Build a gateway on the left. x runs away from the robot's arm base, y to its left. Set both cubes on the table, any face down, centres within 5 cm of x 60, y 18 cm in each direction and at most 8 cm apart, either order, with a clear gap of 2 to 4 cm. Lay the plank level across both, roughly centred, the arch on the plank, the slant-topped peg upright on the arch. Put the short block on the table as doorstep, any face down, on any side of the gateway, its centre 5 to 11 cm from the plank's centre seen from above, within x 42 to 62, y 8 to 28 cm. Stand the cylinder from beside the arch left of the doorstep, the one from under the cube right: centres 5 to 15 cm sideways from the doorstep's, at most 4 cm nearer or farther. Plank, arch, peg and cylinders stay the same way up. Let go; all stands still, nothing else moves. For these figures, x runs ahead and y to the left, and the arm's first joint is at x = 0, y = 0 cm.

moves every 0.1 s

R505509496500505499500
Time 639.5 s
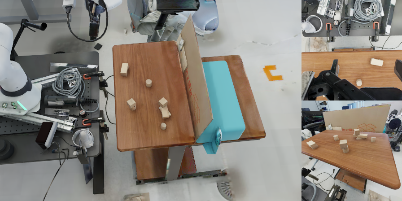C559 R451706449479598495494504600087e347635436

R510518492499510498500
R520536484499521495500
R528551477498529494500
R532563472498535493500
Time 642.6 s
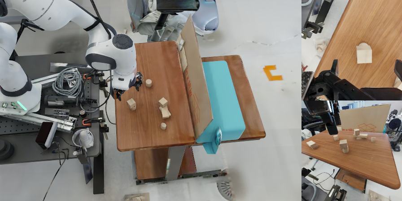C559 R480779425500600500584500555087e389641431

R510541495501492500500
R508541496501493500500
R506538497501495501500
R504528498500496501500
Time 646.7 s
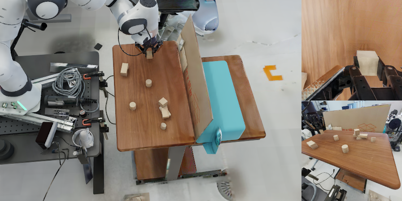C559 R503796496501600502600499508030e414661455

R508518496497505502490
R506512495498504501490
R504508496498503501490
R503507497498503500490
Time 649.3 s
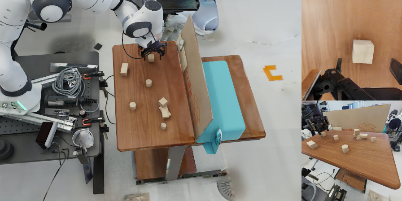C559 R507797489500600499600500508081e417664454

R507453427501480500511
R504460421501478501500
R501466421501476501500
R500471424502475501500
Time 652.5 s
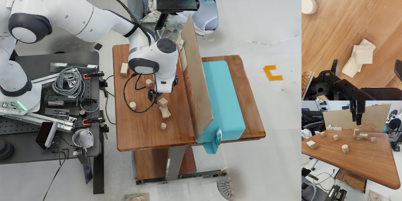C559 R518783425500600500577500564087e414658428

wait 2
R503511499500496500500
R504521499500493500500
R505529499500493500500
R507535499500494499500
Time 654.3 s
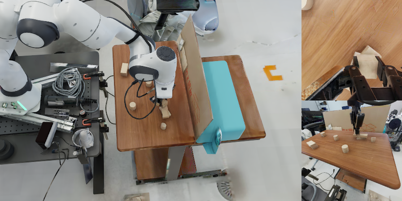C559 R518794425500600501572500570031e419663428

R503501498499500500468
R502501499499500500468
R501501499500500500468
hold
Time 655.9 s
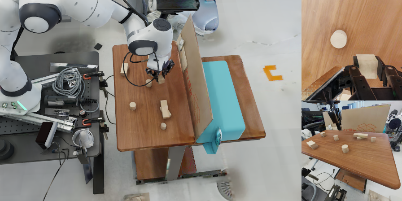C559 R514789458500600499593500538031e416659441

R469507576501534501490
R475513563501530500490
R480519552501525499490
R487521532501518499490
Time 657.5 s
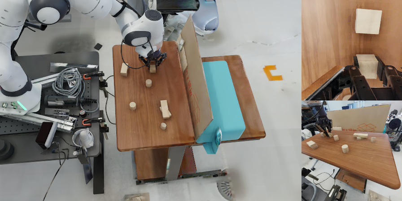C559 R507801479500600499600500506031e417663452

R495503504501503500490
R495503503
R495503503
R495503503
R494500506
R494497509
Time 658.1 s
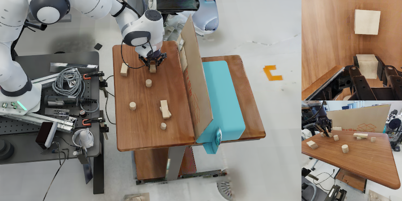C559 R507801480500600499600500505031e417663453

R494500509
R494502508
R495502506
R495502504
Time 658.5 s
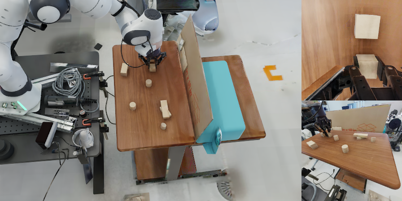C559 R506801481500600499600500505031e417663453

R495502503
R495502503
R495502503
R495502503
R495502503
R495502503
R495502503501501501540
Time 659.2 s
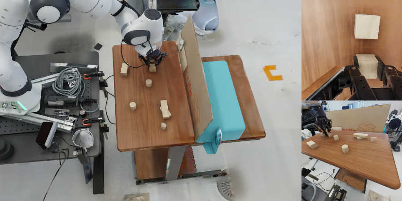C559 R506801481500600499600500504031e417664453

R495501503501501501540
R496491502501500501540
R498478500501500500540
R505465478501499499540
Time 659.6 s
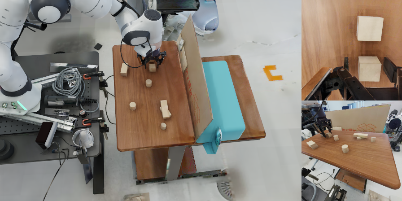C559 R506801481500600500600500504063e417663453

R510455456500498500530
R512455432500497500520
R511459417500496502511
R510468412501495503500
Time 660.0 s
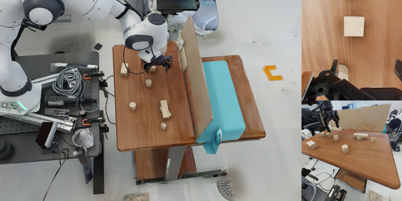C559 R513793463502600499600498504088e416660447

R509474413501494503500
R510480416501494503500
R512483419501493503500
R513488428502494502500
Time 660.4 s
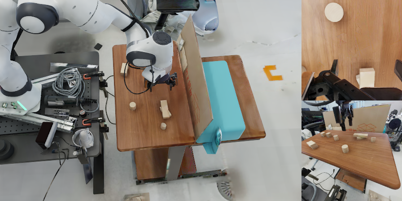C559 R516790435502600499600498508088e416659437

R515492435502494502500
R512500453502495502500
R510505467501495503500
R507503484501496503500
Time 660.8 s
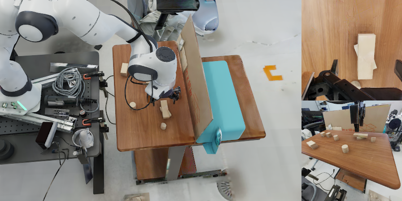C559 R519791420502600499599498510088e418662432

R505499495501497503500
R504494499502497502500
R503491500502497502500
R502490500502497502500
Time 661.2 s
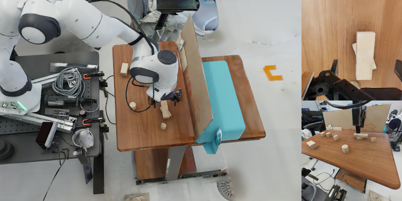C559 R520793419502600499599498511088e420663431

R501490500501497502500
R500491499501498502500
R499494499
R499496499
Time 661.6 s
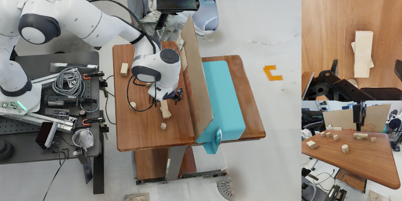C559 R521791419500600500599500513088e420663431

R498498499
hold
R498500501
R499500502
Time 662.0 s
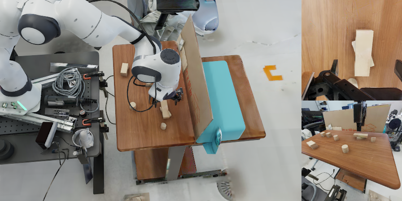C559 R521790419500600500599500513088e420663431

R499500502
R499500501
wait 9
R500507500
R501515500
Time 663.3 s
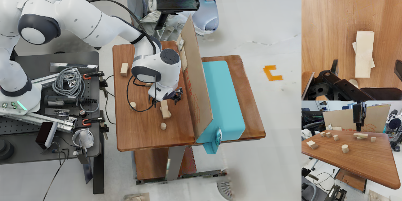C559 R520791419499600500599501513088e420664431

R502520500500501500500
R504524500
R505523500
R506521499
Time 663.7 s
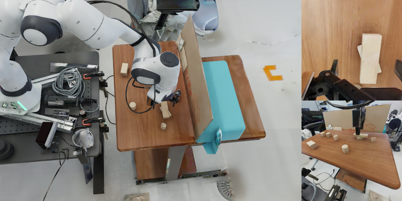C559 R518795419497600501599503513088e421665431

R508515499500501497500
R509510499500501497500
R509507499500501497500
R509506499500501497500
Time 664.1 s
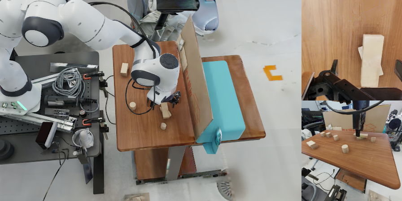C559 R518797419497600501599503513088e422666431

R509506500499501497460
R508506500499501497460
R507506500499501498460
R504505500500501499460
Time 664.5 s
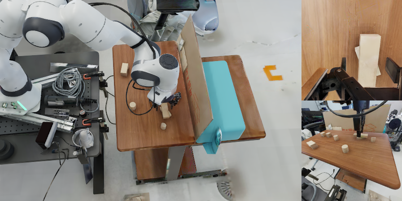C559 R519798419499600500599500512059e422666431

R503503500500500499460
R503501500500500500460
R502499500500500500460
R502499500500500500465
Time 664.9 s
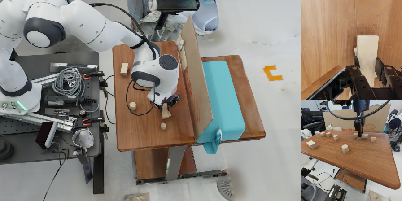C559 R520799419500600500599500512029e422667431

R501499500500500500471
R501499500500500500471
R501499500500500500471
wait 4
R499490502
R499480504
R494471524
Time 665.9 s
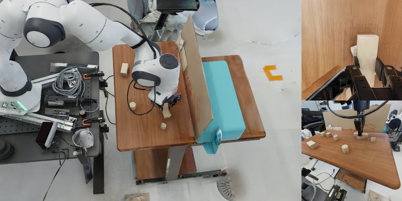C559 R522797420501600500599499512029e422666431

R487464544
R478464565
R471467576
R465474579499500503490
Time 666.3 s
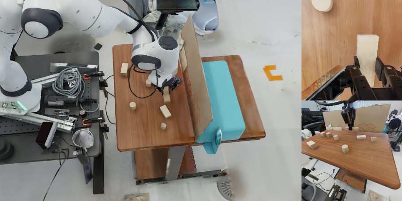C559 R521789439502600502599497512029e418662438

R463480577499500503490
R463485574498500503490
R464489571498500503490
R467493569497500502490
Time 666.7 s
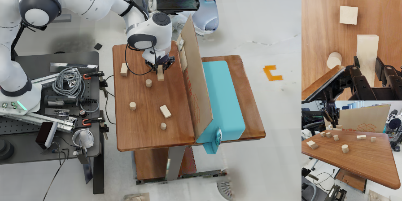C559 R514787466501600503599499511029e414659446

R469497568497500502490
R473503556497499501490
R478508545497499501490
R485513523496499501490
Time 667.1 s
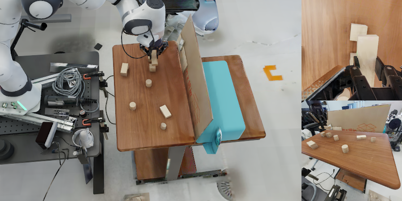C559 R508788487500600503599500511029e413659453

R491517508496500500490
R496517498497500499490
R500514494497499499490
R500511493497499499490
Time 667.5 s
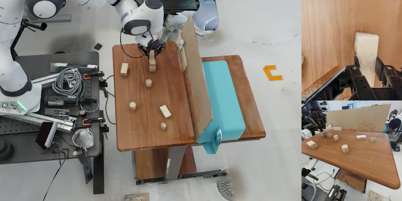C559 R505792489498600502599501510029e414660455

R500507493498499498490
R501505494498499498490
R501504493498499498490
R500503493498499499490
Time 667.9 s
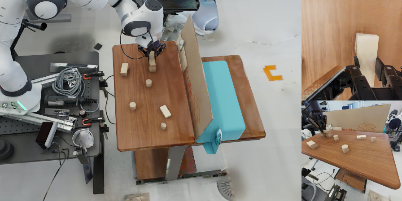C559 R506794489499600502599501510029e414661455

R500502493498499499490
R500501493498499499490
R500501494498499498490
R500501494498499498490
R500501494
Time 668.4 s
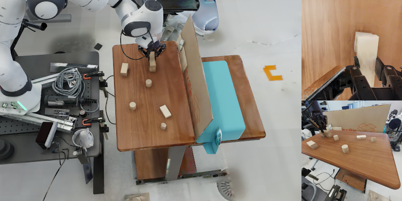C559 R506794488499600501599500511029e414661455

R498501495
R498500497
R498499498
R498498499
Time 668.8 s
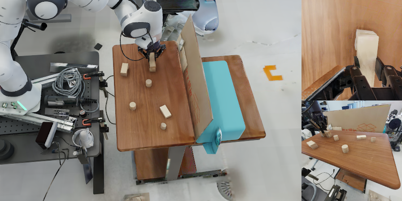C559 R506795487500600500599500511029e414661455

R499497500
R499497500
R499497500
R499497500
R499497500
R498498500
R498499500
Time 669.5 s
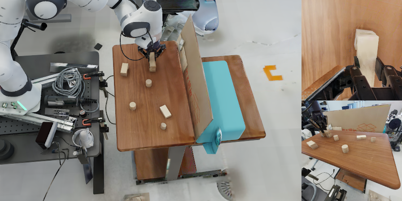C559 R506794487500600501599500511029e414661455

hold
hold
hold
hold
hold
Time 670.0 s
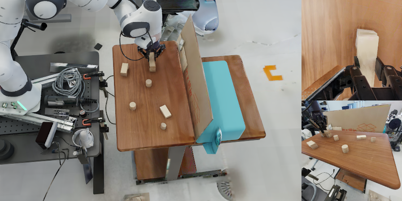C559 R505794487500600500599500511029e414661455

R500500500500500500540
R500500500500500500540
R499489500500500500540
R498478500500500500540
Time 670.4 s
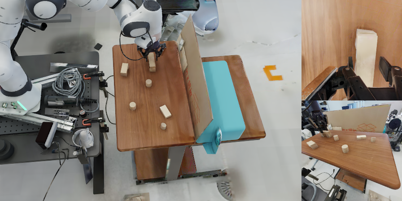C559 R506793487501600501599499511051e413660455

R477471493500503501540
R454468486499506502532
R430476479499509502522
R415485475499510502513
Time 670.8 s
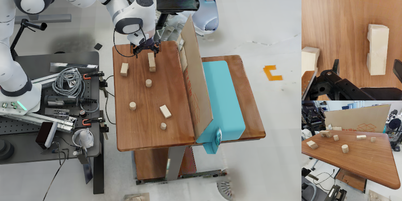C559 R496787484500600500600500505086e405653452

R417496475500510501500
R423504477501509500500
R443510482501507499500
R461513488501506499500
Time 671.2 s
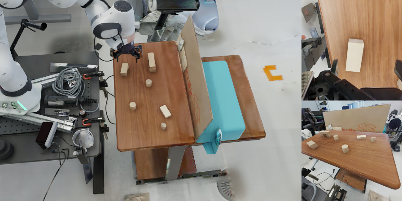C559 R474788478499600499600501497088e394644449

R480509494501504498500
R493504498
hold
R504498501
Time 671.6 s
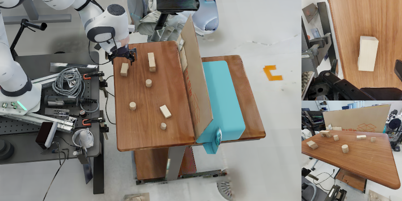C559 R470791477499600500600501494088e392643448

R505498501
R505498502
R503499502
R502499502
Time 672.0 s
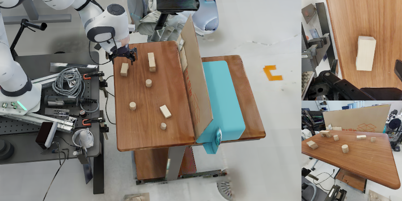C559 R470790477500600500600500494088e392643448

R502500501
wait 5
R503510501500503501500
R505520501500505501500
R505528501500505501500
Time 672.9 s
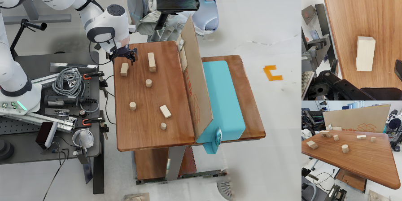C559 R471791477500600501600500491088e393644448

R505534501500504501500
R504532501
R503527501
R503518501
